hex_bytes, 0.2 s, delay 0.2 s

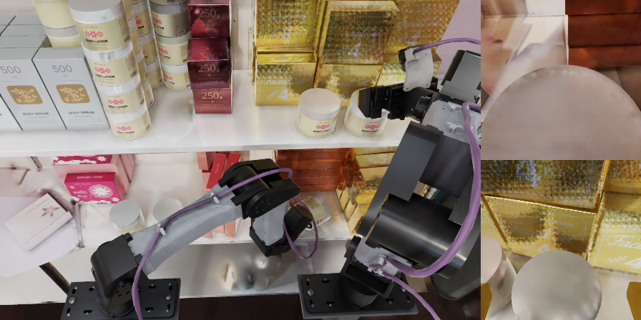R 304 446 592, -24 38 89, 97 0 26, 92. L 105 903 602, -1 48 87, 100 2 1, 92. Camera 567, 0 75 67, 100 0 0

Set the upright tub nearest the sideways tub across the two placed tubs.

8098067FF7F68087FC000800800800800800800058
